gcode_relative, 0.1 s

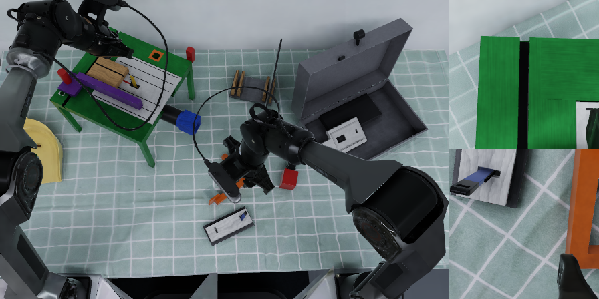R 246 -65 63, -6 9 -99, 79 62 0, 34. L 499 211 197, 43 -21 -87, -43 -90 1, 0. Camera 0 2 847, 37 -3 -93, -1 -100 3

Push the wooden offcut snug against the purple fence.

T1 G91 G1 X0.0 Y0.0 Z0.0 A0.0 B0.0 C0.0 S33.8
T2 G91 G1 X-0.3 Y0.4 Z-5.8
